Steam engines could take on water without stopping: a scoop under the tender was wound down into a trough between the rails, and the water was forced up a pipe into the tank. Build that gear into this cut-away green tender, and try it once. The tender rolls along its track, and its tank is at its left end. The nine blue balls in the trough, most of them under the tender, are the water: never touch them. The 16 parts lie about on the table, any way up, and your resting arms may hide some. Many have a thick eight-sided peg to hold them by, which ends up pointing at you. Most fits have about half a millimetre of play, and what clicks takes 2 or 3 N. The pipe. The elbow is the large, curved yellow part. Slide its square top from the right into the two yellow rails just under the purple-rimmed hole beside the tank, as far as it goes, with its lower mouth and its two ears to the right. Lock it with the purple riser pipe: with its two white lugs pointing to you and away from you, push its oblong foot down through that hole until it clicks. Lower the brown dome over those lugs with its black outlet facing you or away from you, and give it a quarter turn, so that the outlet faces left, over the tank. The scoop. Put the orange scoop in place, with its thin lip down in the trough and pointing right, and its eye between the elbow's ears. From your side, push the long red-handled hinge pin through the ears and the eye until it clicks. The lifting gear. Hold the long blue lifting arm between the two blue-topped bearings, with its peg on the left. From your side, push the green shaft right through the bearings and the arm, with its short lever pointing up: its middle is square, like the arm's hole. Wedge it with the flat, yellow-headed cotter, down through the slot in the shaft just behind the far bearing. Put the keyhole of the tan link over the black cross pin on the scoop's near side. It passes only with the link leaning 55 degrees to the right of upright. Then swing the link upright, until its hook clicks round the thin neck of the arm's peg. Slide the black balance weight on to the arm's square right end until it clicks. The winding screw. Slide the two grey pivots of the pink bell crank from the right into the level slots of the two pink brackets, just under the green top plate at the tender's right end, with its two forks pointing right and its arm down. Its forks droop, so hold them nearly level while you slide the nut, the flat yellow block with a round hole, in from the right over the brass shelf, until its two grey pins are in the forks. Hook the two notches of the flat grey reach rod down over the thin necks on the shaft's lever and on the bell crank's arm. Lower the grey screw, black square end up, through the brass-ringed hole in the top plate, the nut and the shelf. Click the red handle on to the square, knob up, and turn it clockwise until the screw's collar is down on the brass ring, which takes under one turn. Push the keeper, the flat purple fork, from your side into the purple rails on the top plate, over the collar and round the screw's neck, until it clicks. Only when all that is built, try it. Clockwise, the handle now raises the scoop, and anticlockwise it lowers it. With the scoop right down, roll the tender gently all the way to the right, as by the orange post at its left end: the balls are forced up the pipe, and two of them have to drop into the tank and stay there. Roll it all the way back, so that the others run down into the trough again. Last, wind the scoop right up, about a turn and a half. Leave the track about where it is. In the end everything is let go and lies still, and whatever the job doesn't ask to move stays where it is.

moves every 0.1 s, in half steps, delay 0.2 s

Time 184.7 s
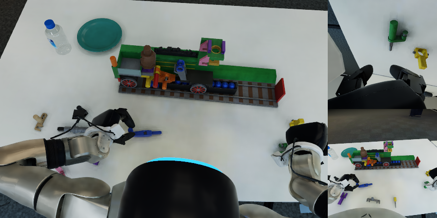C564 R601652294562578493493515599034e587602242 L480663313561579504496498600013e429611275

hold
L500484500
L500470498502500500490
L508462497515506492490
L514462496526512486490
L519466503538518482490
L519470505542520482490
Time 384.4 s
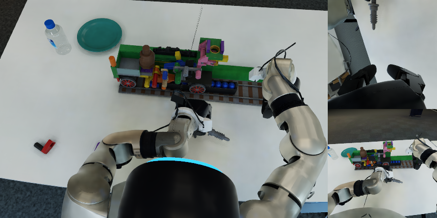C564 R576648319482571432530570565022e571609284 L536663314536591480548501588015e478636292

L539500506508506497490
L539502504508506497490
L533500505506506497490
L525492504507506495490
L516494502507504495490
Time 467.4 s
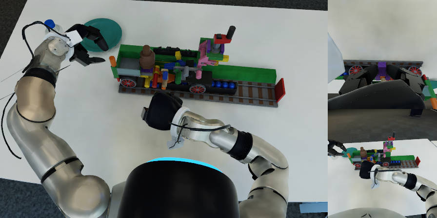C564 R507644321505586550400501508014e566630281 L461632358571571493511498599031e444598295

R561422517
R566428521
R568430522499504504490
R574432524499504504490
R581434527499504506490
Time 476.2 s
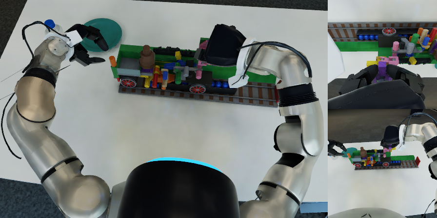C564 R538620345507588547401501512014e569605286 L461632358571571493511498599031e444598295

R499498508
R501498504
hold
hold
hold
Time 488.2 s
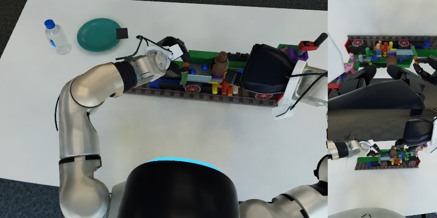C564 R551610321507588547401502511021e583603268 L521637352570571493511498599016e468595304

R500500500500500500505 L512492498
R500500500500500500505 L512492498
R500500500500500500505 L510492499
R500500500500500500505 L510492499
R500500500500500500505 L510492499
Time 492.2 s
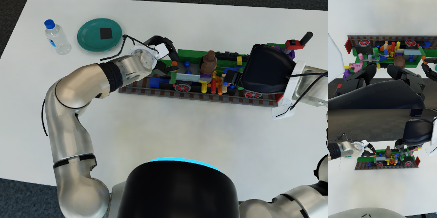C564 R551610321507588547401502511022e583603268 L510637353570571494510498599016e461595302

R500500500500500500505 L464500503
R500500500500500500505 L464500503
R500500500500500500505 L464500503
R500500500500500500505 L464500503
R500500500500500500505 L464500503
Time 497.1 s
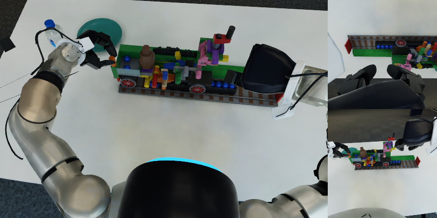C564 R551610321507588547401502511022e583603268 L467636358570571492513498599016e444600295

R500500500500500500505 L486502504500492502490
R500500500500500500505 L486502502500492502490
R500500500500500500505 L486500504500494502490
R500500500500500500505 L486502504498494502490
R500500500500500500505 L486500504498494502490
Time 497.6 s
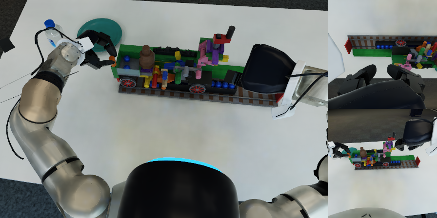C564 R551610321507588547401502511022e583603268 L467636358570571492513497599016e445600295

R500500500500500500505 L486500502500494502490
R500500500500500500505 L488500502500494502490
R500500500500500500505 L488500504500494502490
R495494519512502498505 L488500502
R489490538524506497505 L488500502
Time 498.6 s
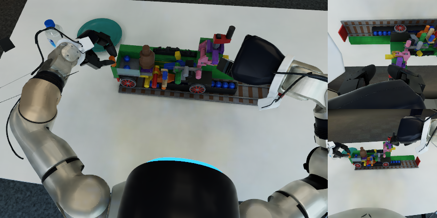C564 R547607332511576564401502516024e581607273 L467637358570571492513498599016e445600295

R497486537526508496510 L488500502
R495486535524506497509 L488500502
R491486536524506497508 L488500504
R494488529520506497507 L488500502
R496490525516504498506 L488500502
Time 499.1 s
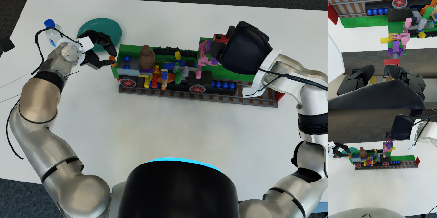C564 R545605341516562577402500521029e578609277 L467637358570571492513498599016e445600295

R495494519514504496506 L488500504
R496494517512502496506 L488500502
R496492517512502498506 L488500502
R494494517512502498505 L488500502
R494492517512504498505 L488500502
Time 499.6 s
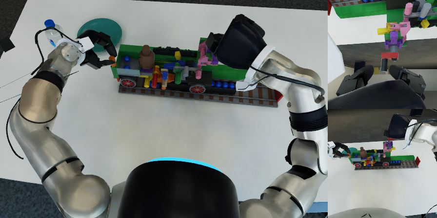C564 R544604346519555582403500523031e576611279 L467637358570571492513498599016e445600295

R497494510508502497505 L488500504
R499496506504500497505 L488500504
R498496502504500499505 L488500502
R498494500504500499505 L488500502
R496492499504500499505 L488500502
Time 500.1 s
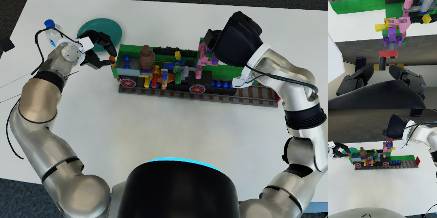C564 R544604348521552583403500525031e575611280 L467637358570571492513498599016e445600295

R498494498502500500505 L488500504
R498494500502500500505 L488500504
R498494500502500500505 L488500502
R500496500502500500505 L488500502
R500496500502500500505 L488500502
R500498500502500500505 L488500504
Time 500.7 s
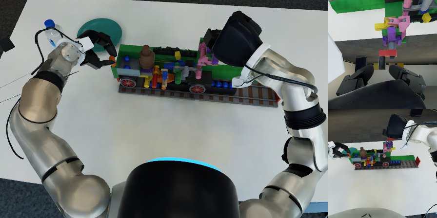C564 R543603348521551584403500524031e575611280 L467637358570571492513498599016e445600295

R500498500500500500505 L488500502
R500498500500500500505 L488500504
R500500500500500500505 L488500502
R502502500500500500505 L488500502
R500502500500500500505 L488500502
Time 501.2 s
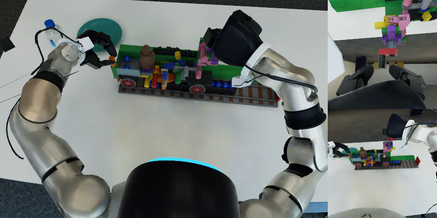C564 R543603348521550584403500524031e575611280 L467637358570571492513498599016e445600295

R503508510500498500505 L488500504
R505512518500500500505 L488500504
R507516523498500500505 L488500502
R505512520500500498505 L488500502
R505508518500500498505 L488500502
R502508516500500500505 L488500504
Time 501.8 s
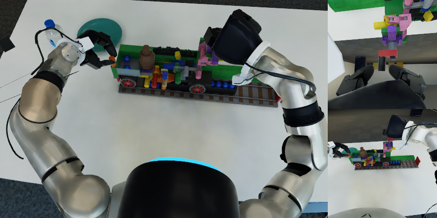C564 R544605351520550584403499524031e574611281 L467637358570571492513498599016e445600295

R502508514500500500505 L488500502
R502508514500500500505 L488500502
R501506510500500498505 L488500502
R499502506502500498467 L488500502
R498500502502500500467 L488500502
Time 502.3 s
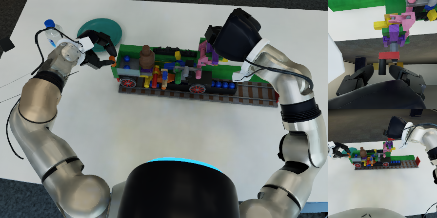C564 R545606354520551584403499524031e573611282 L467637358570571492513498599016e445600295

R498498500502500500479 L488500502
R496500501500500500489 L488500502
R496500501500500500489 L488500504
R498500500500500500489 L488500502
L488500502
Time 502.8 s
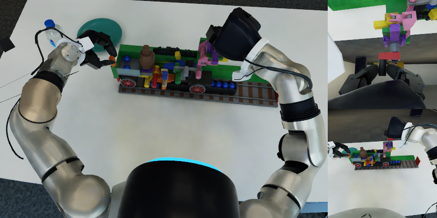C564 R545606354521550584403499525014e573611282 L467637358570571492513498599016e445600295

L488502502
L488500504
L488500504
L488500502
L488500502
L488500502
L488500504
R499500494 L488500502
R499500490 L488500502
R493500483 L488500504
R491502477 L488500502
R486502476 L488500502
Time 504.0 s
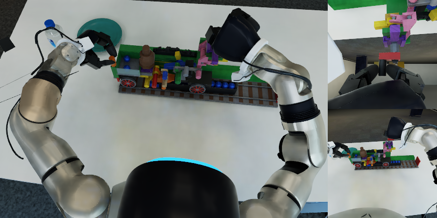C564 R545606353522549584403501525014e573612282 L467637358570571492513498599016e445600295

R481502479 L488500502
R477502483 L488500504
R474502486 L488500502
R471502492 L488500502
R471502498 L488500502
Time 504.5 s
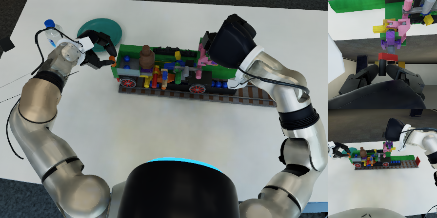C564 R541606349522549584403501525014e574613281 L467637358570571492513498599016e445600295

R477502505 L488500502
R479502509 L488500502
R482502515 L488500504
R484504518 L488500504
R489504522 L488500502
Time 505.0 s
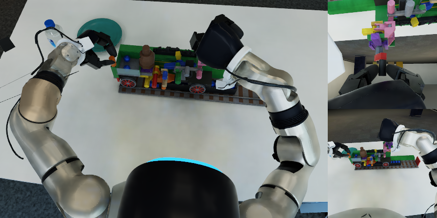C564 R534606349520550584403500524014e571614284 L467637358570571492513498599016e445600295

R491504524 L488500502
R496502527 L488500502
R498504529 L488500502
R504504528 L488500502
R510504527 L488500502
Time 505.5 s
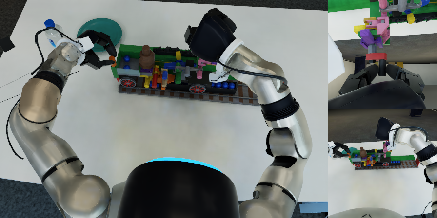C564 R532606355521550584403500524014e568612286 L467637358570571492513498599016e445600295

R514502524 L488500504
R517502522 L488500502
R521502517 L488500502
R524502515 L488500502
R527502508 L488500504
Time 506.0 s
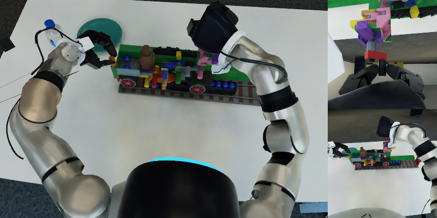C564 R535606359521550584403499524014e566610288 L467637358570571492513498599016e445600295

R531502506 L488500504
R532502499 L488500502
R532502495 L488500502
R533502489 L488502502
R526502484 L488500504
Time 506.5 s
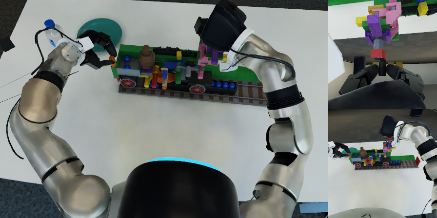C564 R540606360521550584403499524014e568609287 L467637358570571492513498599016e445600295

R519502479 L488500502
R517502475 L488500502
R510502472 L488500502
R506502473 L488500502
R498502472 L488500502
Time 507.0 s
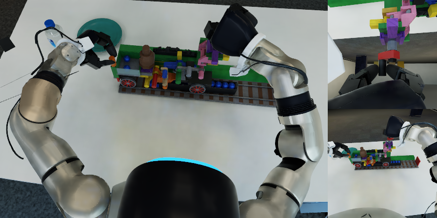C564 R545606356522549584403500525014e572610283 L467637358570571492513498599016e445600295

R494502473 L488500502
R488502473 L488500504
R486502476 L488500504
R490502485 L488500502
R488502490 L488500502
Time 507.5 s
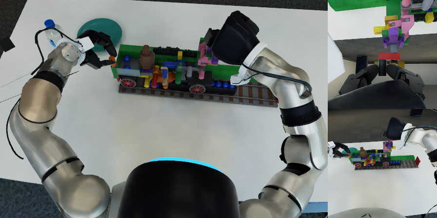C564 R543606351522549584403501525014e574612281 L467637358570571492513498599016e445600295

R489504492 L488500502
R484502490 L488500502
R487504494 L488500502
R487504496 L488500502
R488504498 L488500502
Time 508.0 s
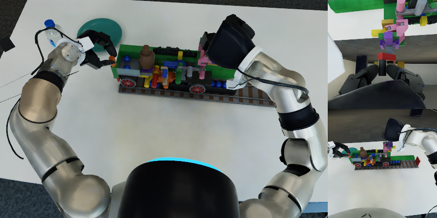C564 R541606349522549584403501524014e574613281 L467637358570571492513498599016e445600295

R488504498 L488500502
R494504499 L488500502
L488500502
L488500502
L488500502
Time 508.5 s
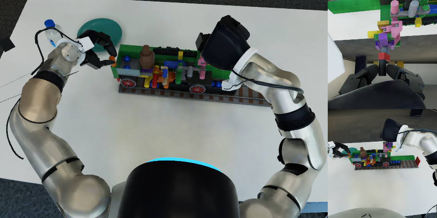C564 R539606348522549585403501524014e574613281 L467637358570571492513498599016e445600295

L488500502
L488500502
L488500502
L488500502
R494502501 L488500502
R490502501 L488500502
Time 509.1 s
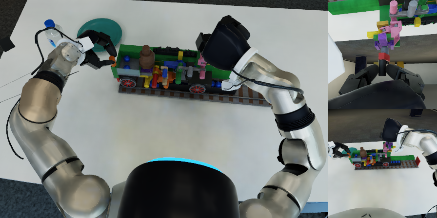C564 R539606348521549584403499524014e574614281 L467637358570571492513498599016e445600295

R486502504 L488500502
R486502504 L488500502
R487502506 L488500502
R489502508 L488500502
R489502510 L488500502
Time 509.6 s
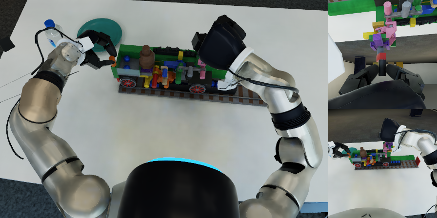C564 R536606349520550584403498524014e572614282 L467637358570571492513498599016e445600295

R492502511 L488500502
R492502513 L488502502
R492502513 L488500502
R494502515 L488500502
R494502515 L488500502
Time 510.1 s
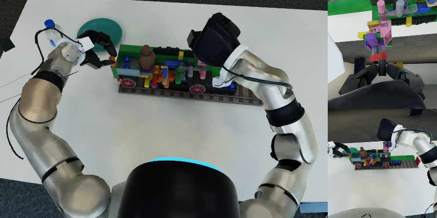C564 R533606351520550584403498524014e570613284 L467637358570571492513498599016e445600295

R496502515 L488500504
R498502516 L488500502
R500502516 L488500502
R500502516 L488500502
R502502516 L488500502
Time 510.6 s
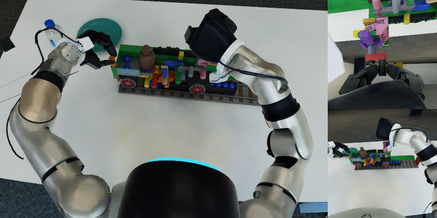C564 R532606354520550584403498524014e568612286 L467637358570571492513498599016e445600295

R504502516 L488500502
R504502516 L488500502
R506502515 L488500502
R508502515 L488500502
R508502513 L488500502
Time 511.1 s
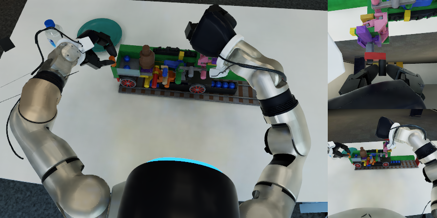C564 R533606357520550584403498524014e567611287 L467637358570571492513498599016e445600295

R510502513 L488500502
R510502511 L488500502
R509500509 L488500502
R509500505 L488500502
R500500500500500500490 L488500502
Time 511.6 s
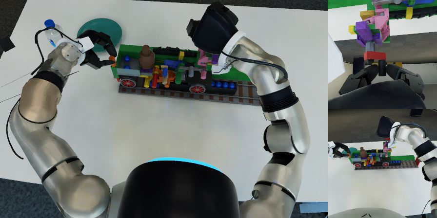C564 R534606359518550584403498522014e566610288 L467637358570571492513498599016e445600295

L488500502
L488500502
R504502501 L488500502
R509500505499504496490 L488500502
R511500506501506494490 L488500502
R515500508501506494490 L488500502
R518498510501504496490 L488500502
R522498511 L488500502
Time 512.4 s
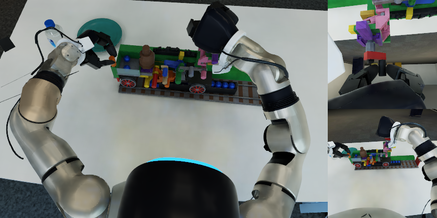C564 R534607359518551584402498522014e566610288 L467637358570571492513498599016e445600295

R500500500500500500490 L488500502
R500500500500500500490 L488500502
R502498498 L488500502
R504500497 L488500502
R506500497 L488500502
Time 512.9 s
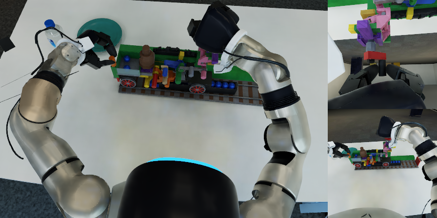C564 R534607359517551585402498520014e566609288 L467637358570571492513498599016e445600295

R506498497 L488500502
R506500499 L488500502
R506500499 L488500502
R506500499 L488500502
R506500499 L490500501
R506500499 L492500501
R506500499 L492500501500496502516
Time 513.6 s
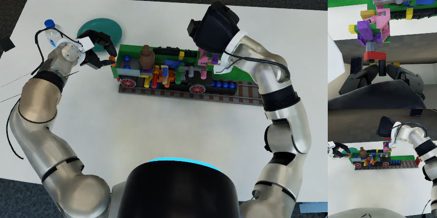C564 R534606359516551585402498520014e566609288 L467637358570571492513498599016e444600295

R504500499 L492500501500496502516
L492500501500496502513
L506498499502502498509
L514500498500506498507
L512498498500504498506
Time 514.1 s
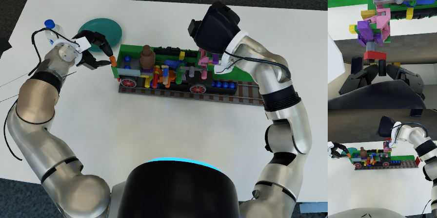C564 R535606359517551585402498521014e566609287 L464637358569572495508498600021e444599295

L510498499500504498505
L506498499500502498505
L490482501502502498505
L476466501502502498505
R500500500500500500518 L454458487502502500505
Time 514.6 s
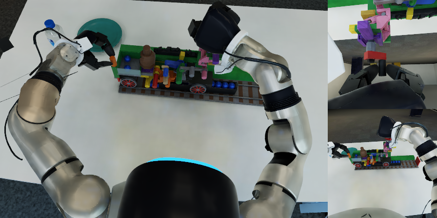C564 R535606359517551585402498521014e566609287 L465637358570572493511499599022e443599294

R500500500500500500518 L441456472502502500505
R500500500500500500515 L458474476500502500505
R495486480500498500510 L474484473498506500505
R490474459500498502508 L471486468500506500505
R491472441500498502507 L476488475500504500505
